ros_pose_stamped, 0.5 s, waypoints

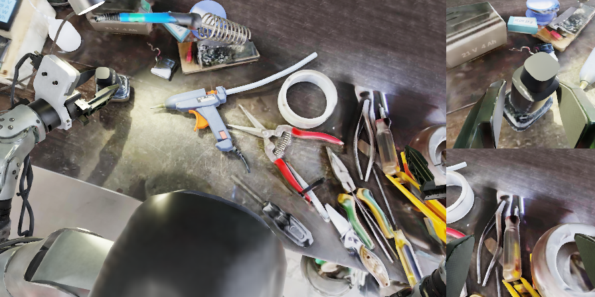R 306 -265 128, 71 36 -61, 41 -91 -5, 82. L 247 272 83, 82 -32 -48, -36 -93 1, 42. Camera 110 8 653, 16 6 -98, 34 -94 0
right_pose: {position: {x: 0.3065, y: -0.2647, z: 0.1277}, orientation: {x: -0.878, y: -0.178, z: -0.428, w: 0.117}}
right_gripper: {position: 0.0818}
left_pose: {position: {x: 0.2470, y: 0.2720, z: 0.0834}, orientation: {x: 0.846, y: -0.153, z: 0.501, w: 0.097}}
left_gripper: {position: 0.0422}

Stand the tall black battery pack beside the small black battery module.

right_pose: {position: {x: 0.3065, y: -0.2648, z: 0.1278}, orientation: {x: -0.878, y: -0.178, z: -0.429, w: 0.117}}
left_pose: {position: {x: 0.2461, y: 0.2735, z: 0.0802}, orientation: {x: 0.847, y: -0.152, z: 0.501, w: 0.096}}
left_gripper: {position: 0.0642}
